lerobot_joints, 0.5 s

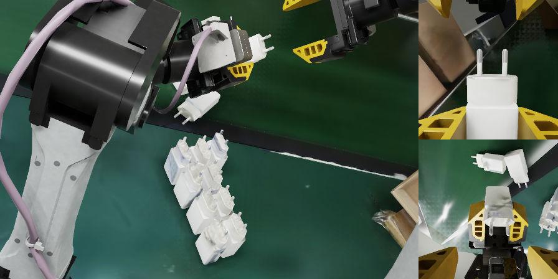R joints 6 114 114 -77 -38 64, 407 -67 222, 11 64 -76, -78 -42 -47, 55. L joints -12 112 43 68 49 27, 406 -10 149, 48 -88 -2, -80 -42 -44, 34. Camera -173 159 704, 58 -18 -79, 6 -96 27
{"right_j1.pos": 5.5, "right_j2.pos": 113.7, "right_j3.pos": 113.7, "right_j4.pos": -77.2, "right_j5.pos": -38.4, "right_j6.pos": 63.8, "right_grip.pos": 59, "left_j1.pos": -12.5, "left_j2.pos": 112.4, "left_j3.pos": 42.5, "left_j4.pos": 68.2, "left_j5.pos": 48.9, "left_j6.pos": 26.6, "left_grip.pos": 36}

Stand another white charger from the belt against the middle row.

{"right_j1.pos": 7.8, "right_j2.pos": 113.0, "right_j3.pos": 107.3, "right_j4.pos": -71.6, "right_j5.pos": -38.3, "right_j6.pos": 67.2, "right_grip.pos": 60, "left_j1.pos": -12.5, "left_j2.pos": 112.4, "left_j3.pos": 42.5, "left_j4.pos": 68.2, "left_j5.pos": 48.9, "left_j6.pos": 26.6, "left_grip.pos": 0}
